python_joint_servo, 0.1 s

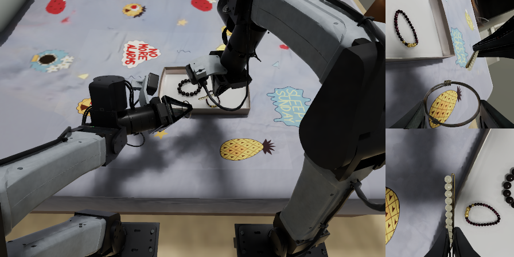R joints 17 110 102 -79 -15 -96, 342 -50 157, -4 25 -97, 92 39 6, 6. L joints -6 73 26 16 51 -39, 291 39 139, 45 -83 -33, -22 -47 86, 46. Camera -3 10 564, 50 1 -87, 1 -100 0
right.servo_j([0.297, 1.923, 1.773, -1.383, -0.255, -1.673])
right.gripper.move(0.006)
left.servo_j([-0.108, 1.280, 0.447, 0.272, 0.887, -0.683])
left.gripper.move(0.046)

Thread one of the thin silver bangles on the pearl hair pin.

right.servo_j([0.311, 1.976, 1.806, -1.440, -0.264, -1.743])
right.gripper.move(0.001)
left.gripper.move(0.041)
